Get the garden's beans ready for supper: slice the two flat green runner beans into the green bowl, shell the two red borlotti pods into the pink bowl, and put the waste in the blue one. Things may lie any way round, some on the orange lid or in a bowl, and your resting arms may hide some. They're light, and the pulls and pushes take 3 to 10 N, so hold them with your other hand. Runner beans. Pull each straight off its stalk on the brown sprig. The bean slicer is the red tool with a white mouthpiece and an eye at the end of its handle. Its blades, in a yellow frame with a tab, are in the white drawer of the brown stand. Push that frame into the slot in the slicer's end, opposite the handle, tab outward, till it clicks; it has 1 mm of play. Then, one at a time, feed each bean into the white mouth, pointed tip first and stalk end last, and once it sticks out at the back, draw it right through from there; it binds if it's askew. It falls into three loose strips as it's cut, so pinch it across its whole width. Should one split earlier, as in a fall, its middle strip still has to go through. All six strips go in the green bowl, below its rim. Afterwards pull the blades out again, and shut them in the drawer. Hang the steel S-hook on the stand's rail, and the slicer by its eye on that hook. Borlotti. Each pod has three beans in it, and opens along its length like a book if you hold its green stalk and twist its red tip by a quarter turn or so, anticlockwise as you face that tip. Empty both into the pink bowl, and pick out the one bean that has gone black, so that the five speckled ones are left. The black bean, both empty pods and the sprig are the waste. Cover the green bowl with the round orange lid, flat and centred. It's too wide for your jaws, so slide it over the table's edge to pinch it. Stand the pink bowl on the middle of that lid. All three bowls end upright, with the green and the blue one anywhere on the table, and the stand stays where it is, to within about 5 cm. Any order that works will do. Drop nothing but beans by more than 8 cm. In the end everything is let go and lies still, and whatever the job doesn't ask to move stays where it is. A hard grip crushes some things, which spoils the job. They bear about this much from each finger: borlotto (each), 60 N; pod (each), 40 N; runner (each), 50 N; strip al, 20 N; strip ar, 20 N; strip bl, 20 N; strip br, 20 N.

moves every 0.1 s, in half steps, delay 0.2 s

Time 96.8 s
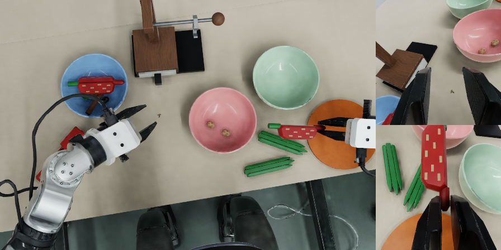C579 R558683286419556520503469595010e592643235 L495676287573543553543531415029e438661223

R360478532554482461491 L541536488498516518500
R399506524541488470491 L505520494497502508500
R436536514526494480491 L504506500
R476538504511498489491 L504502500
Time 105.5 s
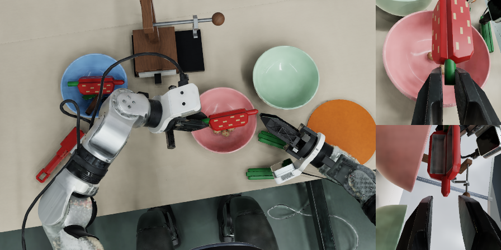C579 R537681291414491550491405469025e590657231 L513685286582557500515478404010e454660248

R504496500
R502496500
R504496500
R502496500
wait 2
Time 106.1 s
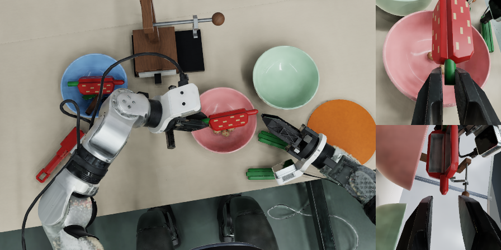C579 R537680291414491551492405469025e590657231 L513685286582557500515478404010e454660248

hold
hold
R505490515481514514512 L482478502508500503491
R509480529459528528512 L465454507514502505491
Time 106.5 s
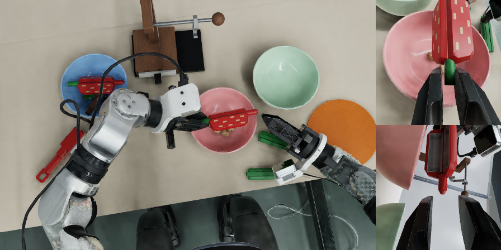C579 R537680291414490551492405469025e590657230 L513685286582557500515478404010e452659248

R510472539444538539518 L422450516531504513491
R508468541442540540512 L393460524546506519491
R506468541439536544518 L368470529556506528491
R504470539439530546512 L368472529555508532491
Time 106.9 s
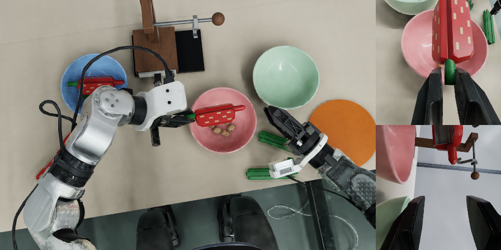C579 R539677296428493569506400496047e591656229 L500679288578562509517494402010e447655245

R503476534437522550507 L366474535552508541491
R501480530437516552500 L362480537549506549491
R497480528440510554500 L362486539542504558491
R495480526442504559500 L362486539540502564491
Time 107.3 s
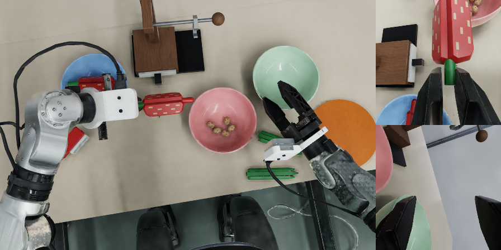C579 R540674302441504581535411530059e591655229 L476677294562574527509528404010e440649238

R494482523442502559500 L362490539537500570491
R495484526442502561500 L360496536533498572491
R498490518462502540500 L407498523522498546491
R499494510482500520500 L455500510508500523491
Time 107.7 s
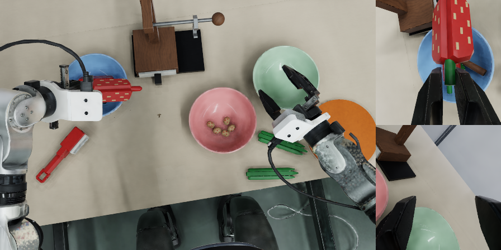C579 R539671306440513579561443555059e591655231 L452675301530583546492550414010e438644236

R500496504497500506500 L488500501
R500494504 L494500501
R500494504
R500494504
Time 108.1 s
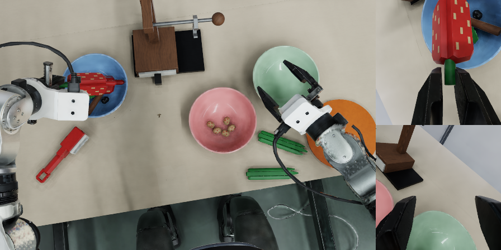C579 R539671306440515578566454559059e590655232 L447675302522584549487552416010e438643236

R500494504
R500494502
hold
hold
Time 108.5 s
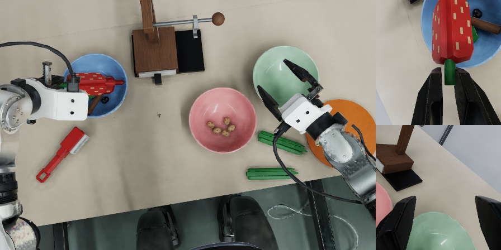C579 R539671307440514579566454559059e590655232 L446675302522584549487552416010e438643236

hold
hold
L500520498
L500534498
L500534498
